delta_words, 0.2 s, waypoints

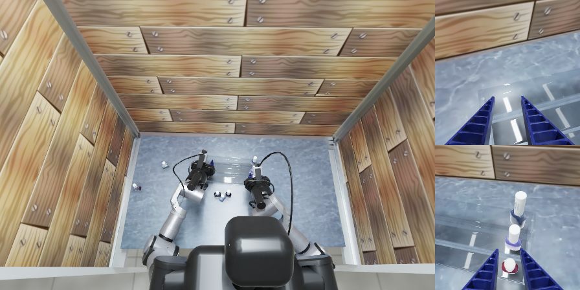R 162 1183 430, -9 59 80, 99 0 12, 31. L -73 1206 518, 26 53 81, 95 0 -31, 39. Camera 1302, -2 89 45, 100 2 0

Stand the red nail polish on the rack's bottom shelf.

R up 22 away 5 tipaway 0 open 1 L right 2 up 16 away 9 tipaway 1 open 3
